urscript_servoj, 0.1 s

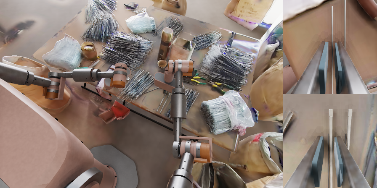R joints 151 -95 -124 -49 25 95 23, 593 -124 14, 18 2 -98, 11 -99 -1, 12. L joints -121 -104 151 -77 -4 118 -130, 467 149 15, 12 36 -93, 95 -32 0, 7. Camera 101 -276 837, 42 28 -86, 56 -83 0
servoj([2.6440, -1.6560, -2.1676, -0.8556, 0.4282, 1.6567, 0.3976]) # right
rq_move(216) # right
servoj([-2.1053, -1.8126, 2.6382, -1.3392, -0.0641, 2.0600, -2.2657]) # left
rq_move(233) # left

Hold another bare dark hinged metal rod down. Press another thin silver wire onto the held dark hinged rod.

servoj([2.6421, -1.6555, -2.1672, -0.8545, 0.4263, 1.6528, 0.3890]) # right
rq_move(255) # right
servoj([-2.1056, -1.8113, 2.6374, -1.3363, -0.0634, 2.0560, -2.2648]) # left
rq_move(255) # left
